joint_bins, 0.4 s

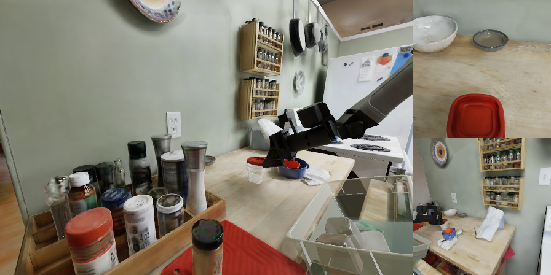R joints 28 92 41 25 17 7, 394 163 83, 89 16 -42, 18 -98 1, 72. Camera 130 688 289, 74 -64 -20, -66 -75 -1

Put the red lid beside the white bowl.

126 142 142 128 127 127 250
